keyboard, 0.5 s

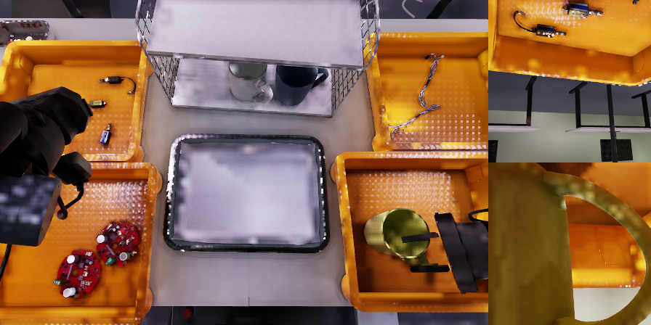R 296 504 -21, -82 56 -11, 13 0 -99, 35. L -303 386 212, -27 64 72, -94 -1 -34, 36. Camera 602, 0 96 28, 100 0 0

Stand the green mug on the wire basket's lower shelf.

R> a2 f5 x1
